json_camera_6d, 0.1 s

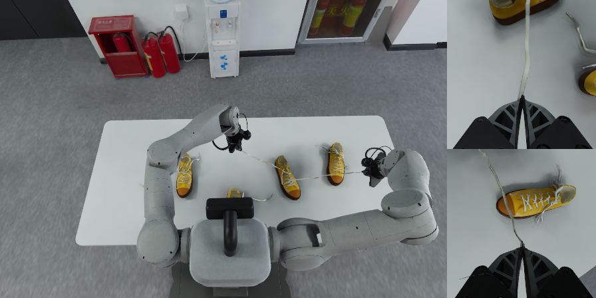R 619 101 1163, -2 20 98, 40 -90 19, 3. L 80 1 1270, 28 53 80, -25 85 -47, 3. Camera 1268, -2 -49 -87
{"right": {"position": [0.619, 0.101, 1.163], "rotation": [-0.918, -0.391, 0.062, 0.395, -0.899, 0.190], "gripper": 0.003}, "left": {"position": [0.080, 0.001, 1.270], "rotation": [0.926, 0.072, -0.371, -0.253, 0.846, -0.468], "gripper": 0.003}}

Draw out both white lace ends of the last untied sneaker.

{"right": {"position": [0.624, 0.104, 1.165], "rotation": [-0.925, -0.377, 0.057, 0.380, -0.903, 0.202], "gripper": 0.000}, "left": {"position": [0.076, 0.001, 1.274], "rotation": [0.927, 0.071, -0.368, -0.250, 0.848, -0.468], "gripper": 0.000}}
